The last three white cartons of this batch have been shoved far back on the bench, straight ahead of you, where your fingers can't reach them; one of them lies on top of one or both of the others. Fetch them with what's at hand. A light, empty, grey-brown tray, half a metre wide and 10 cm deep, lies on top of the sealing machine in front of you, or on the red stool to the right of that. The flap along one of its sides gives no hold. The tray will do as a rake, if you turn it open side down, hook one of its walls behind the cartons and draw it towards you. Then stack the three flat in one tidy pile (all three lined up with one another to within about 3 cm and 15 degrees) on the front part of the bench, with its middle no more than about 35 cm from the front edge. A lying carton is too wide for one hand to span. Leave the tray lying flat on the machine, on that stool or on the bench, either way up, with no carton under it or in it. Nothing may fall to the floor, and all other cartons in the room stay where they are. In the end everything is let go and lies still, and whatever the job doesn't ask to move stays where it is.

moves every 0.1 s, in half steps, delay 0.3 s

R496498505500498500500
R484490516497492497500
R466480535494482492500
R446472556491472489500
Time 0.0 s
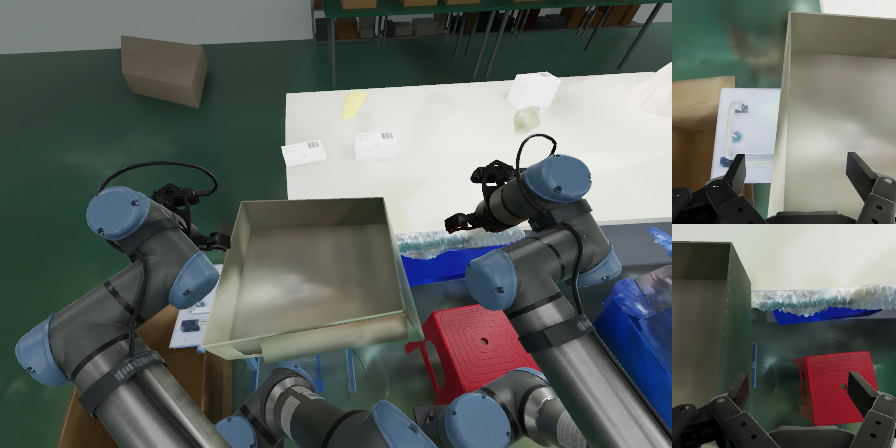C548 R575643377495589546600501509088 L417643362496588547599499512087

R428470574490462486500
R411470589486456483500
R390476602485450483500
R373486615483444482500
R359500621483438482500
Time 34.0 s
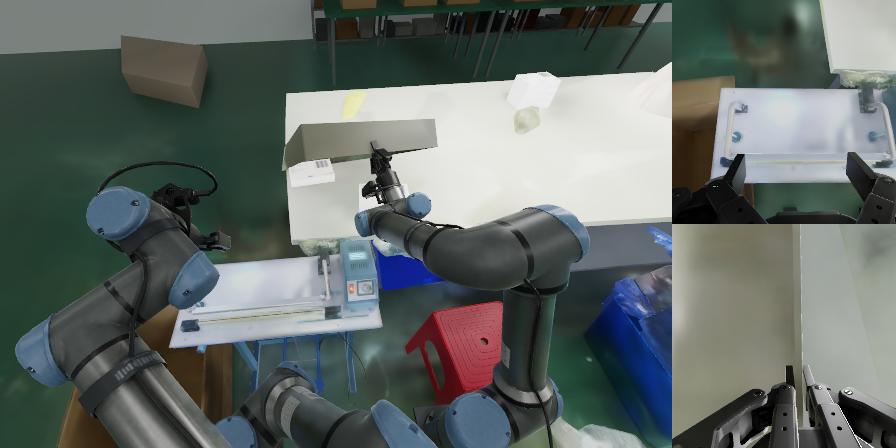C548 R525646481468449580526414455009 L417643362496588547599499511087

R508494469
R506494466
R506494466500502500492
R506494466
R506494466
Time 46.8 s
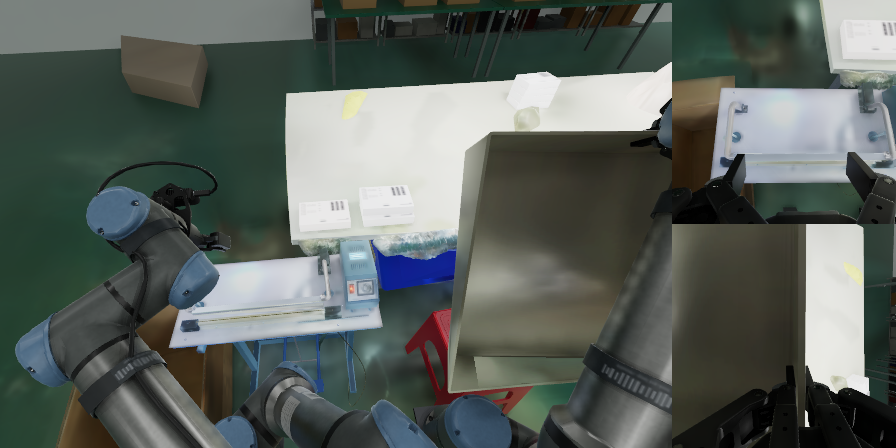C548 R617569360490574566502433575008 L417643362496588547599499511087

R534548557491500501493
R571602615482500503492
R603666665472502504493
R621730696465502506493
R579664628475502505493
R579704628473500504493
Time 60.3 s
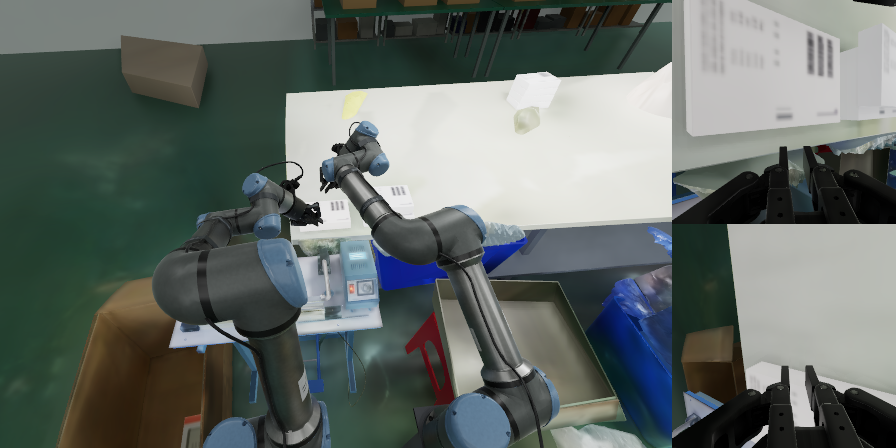C548 R479707487446584496584554508017 L478705442556579526580441508016

R497514497 L506516500
R496512499 L508516501
R497512497 L508516501
R497512497 L508516501
R497510497 L506514502
R496508499 L506514502
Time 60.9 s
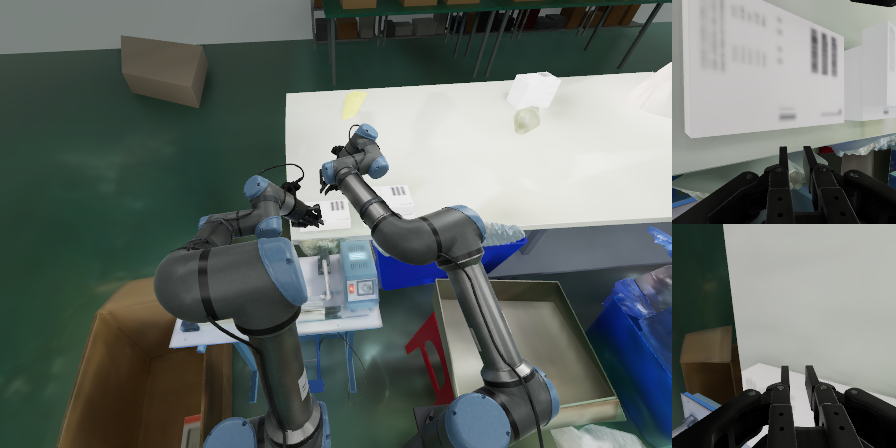C548 R479709487446584496584554508017 L479708442556579526580441508016

R497512497 L506514500
R497514497 L506516500
R497514497 L506516502
R497512497 L506516502
R497514497 L508516502
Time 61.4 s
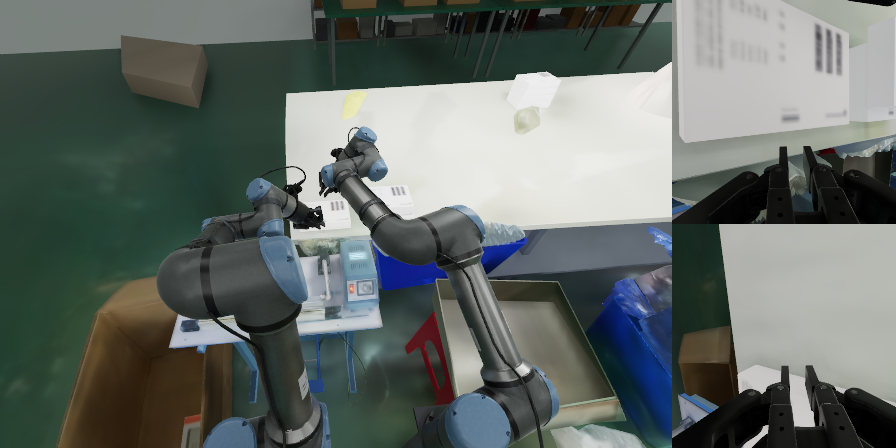C548 R478712486446584496584554508017 L480711442556579526580441508016

R499512497 L506514502
R499508497 L505512504
R499510496 L505510504
R497510495 L505510504
R497506495 L503508505
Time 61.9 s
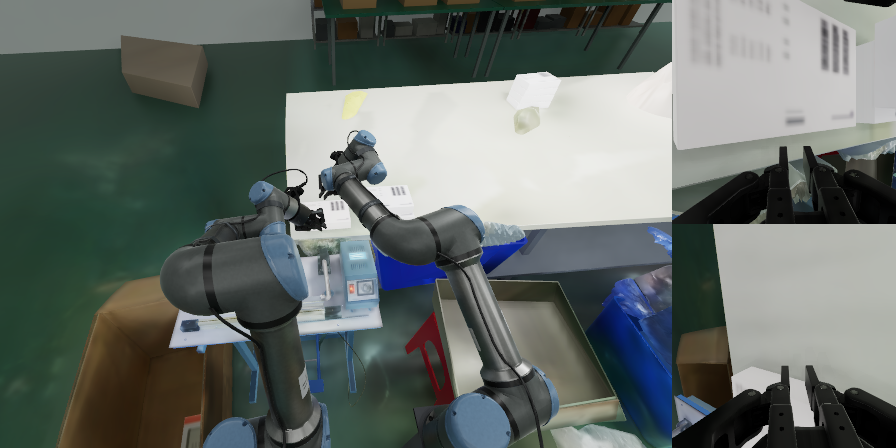C548 R478715486446584496584554508017 L481714443556579526580441508016

R497502497 L503506505
R499500497 L503506503
R499496497 L503506503
L503504503
R499496497 L503504503
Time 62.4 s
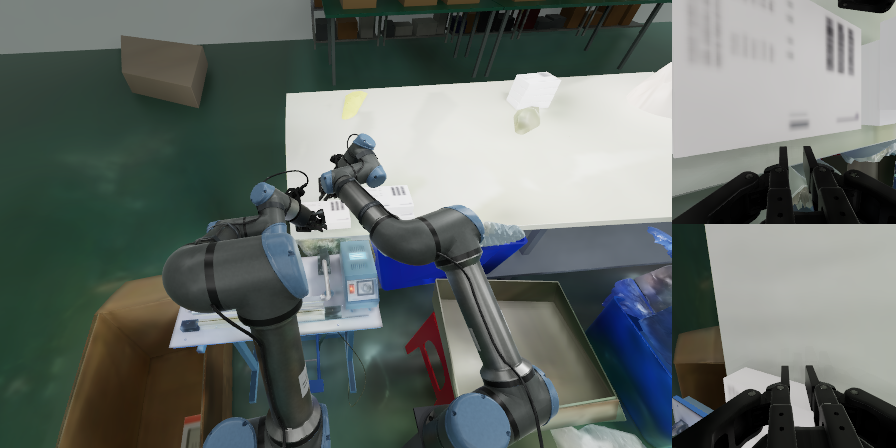C548 R478718485446584496584554508017 L482716444556579526580441508016

R499496497 L503502505
R499496496 L500504506
R499494496 L500504506
R499494496 L503504505
R497494495 L503502505
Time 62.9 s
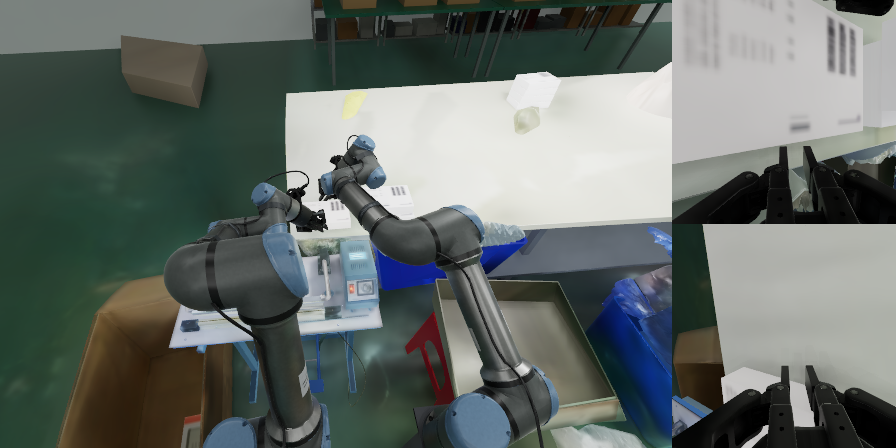C548 R478719484446584496584554508017 L482716444556579526580441508016

R500494494 L502502507
R500494494 L500500506
R500492494 L500500506
R499492496 L501500504
R499492497 L501500504
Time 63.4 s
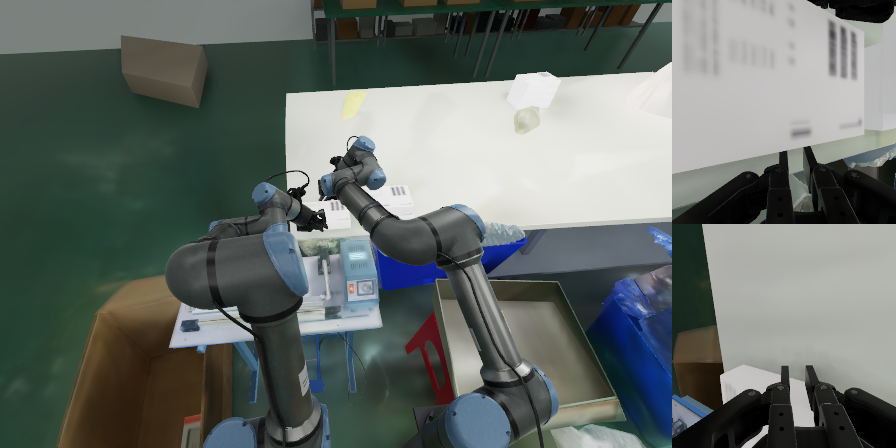C548 R477719483446584496584554508017 L482717445556579526580441508016

R499494497
R497494497
R497494497
R496494499
R497494497
R497492497
R499494497
R499494497
R499494497
R497494497
R497494495 L501500504
R497490495 L501496504
R497486495 L501492504
R497464497 L501470504
R497444497 L501448504
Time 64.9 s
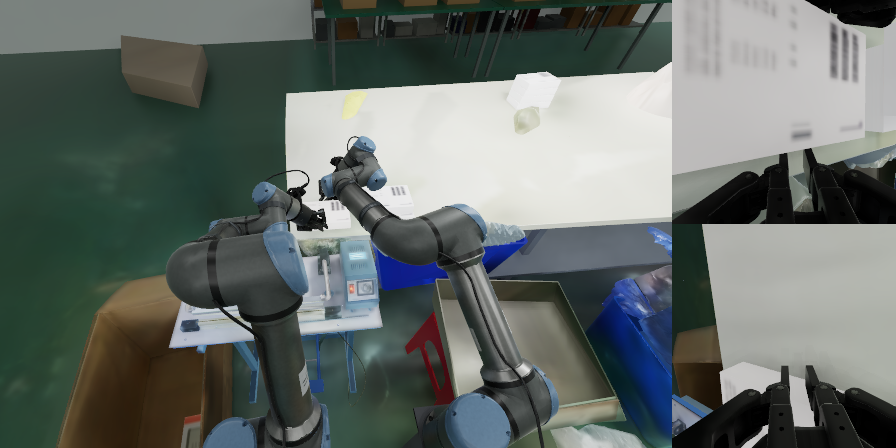C548 R478719483446584497584554508017 L482717446556579525580441508016

R497430497 L501430504
R497432497 L501432504
R497432497 L501432504
R497432497 L501432504
R497432497 L501430504
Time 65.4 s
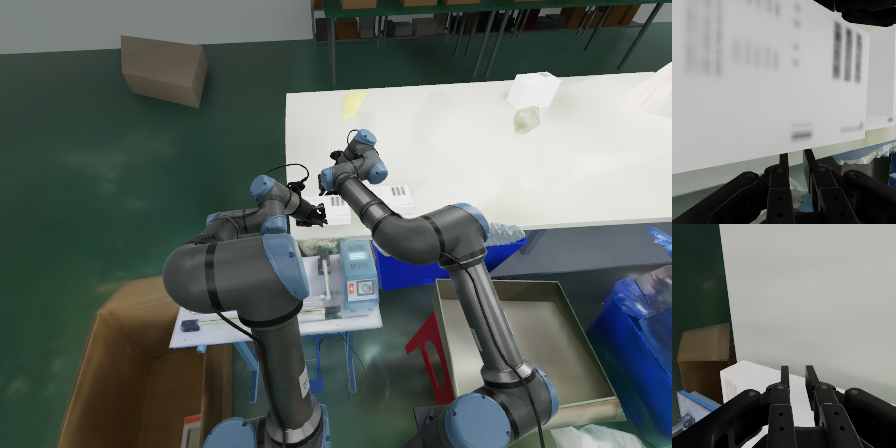C548 R478710483446584496584554508017 L482709446556579525580441508015

R497432497 L501432504
R497454497 L501454504
R497476495 L501476503
R497492495 L501492503
R497492495 L501492503
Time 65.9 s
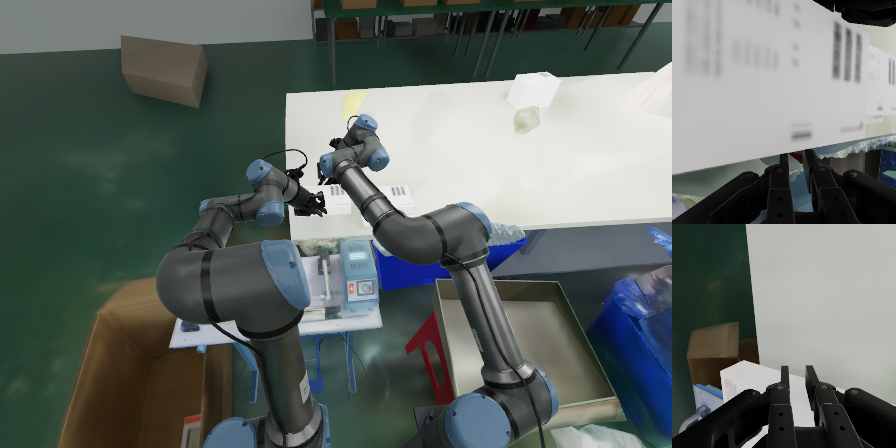C548 R478697483446584496584554508017 L482696446556579525580441508015

R495492494 L501492503
R495492494 L501492503
R497492495 L501492503
R497494495 L501492503
R508486496 L513486504
R520478498 L525478506
R541464503 L545464510
R553454504 L557454512
R561450505 L565450512
R560450502 L565452512
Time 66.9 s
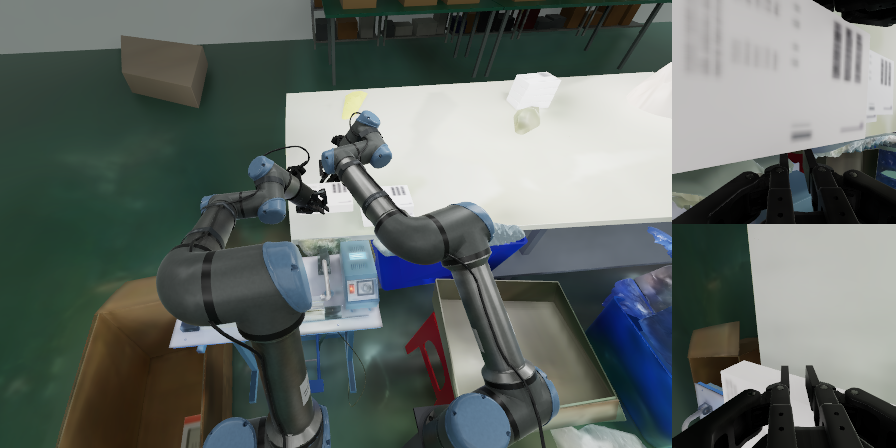C548 R481695483447584496584554508017 L485694446556579525580441509015

R547468502 L551470510
R535486501 L541488509
R527498500 L531502508
R530500499 L533502508
R528498498 L533502508
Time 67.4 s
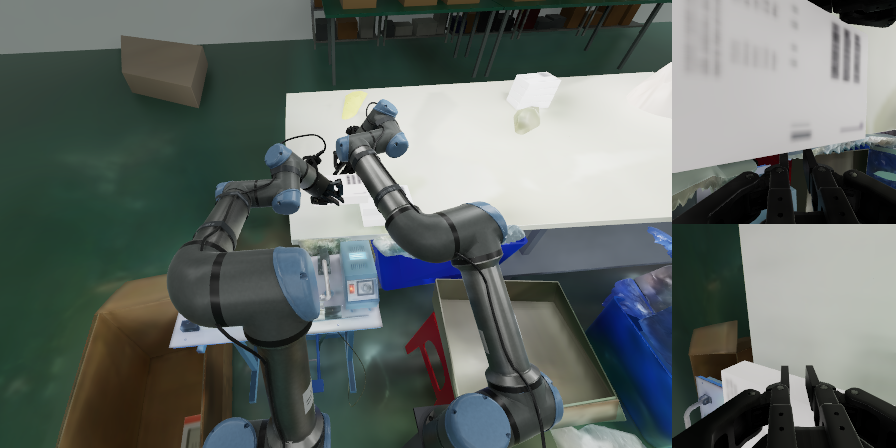C548 R494687485446584497584554508017 L498685448556579525580441508015

R530498499 L533504508
R523498499 L527502508
R523498499 L527502508
R525498500 L529502507
R530498499 L533502508502498501500
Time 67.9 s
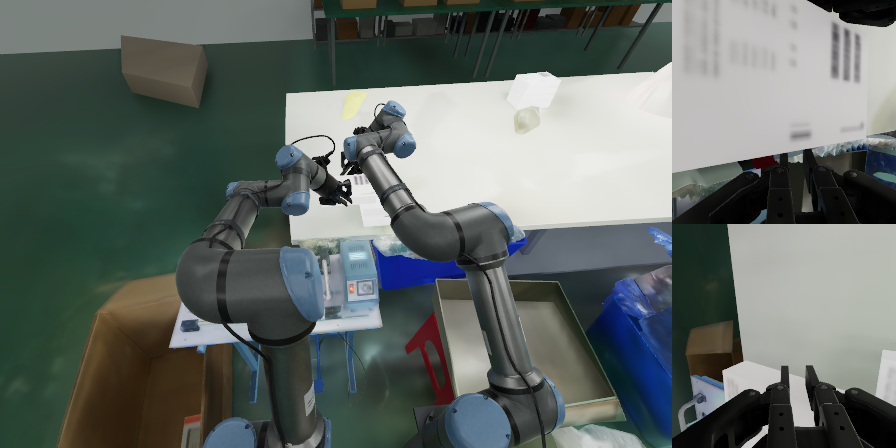C548 R501688486446584497584554508017 L505687449556579525580441508015

R530500499 L533502508
R529500501 L533502508
R527498500 L533502508
R523498499 L527502508
R523500499 L527502508
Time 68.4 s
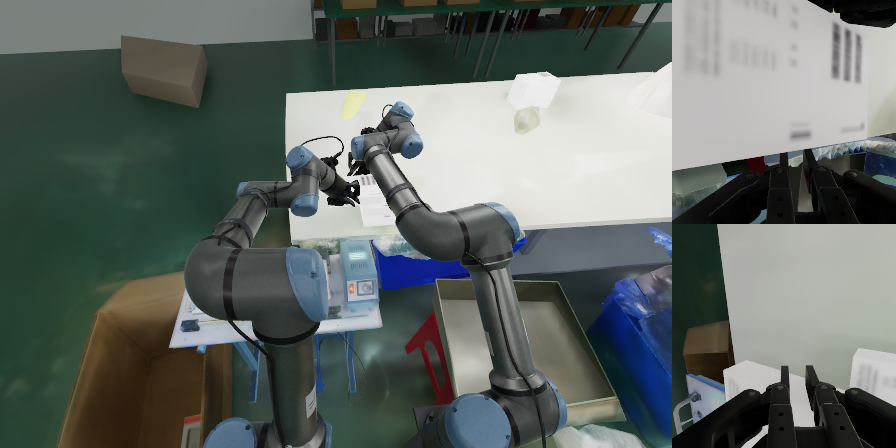C548 R508690487446584497584554508017 L512688450555579525580441509015

R525502500 L529502509
R530504499 L533502508
R530504499 L533502508
R530506499 L533502508
R529502501 L531502510
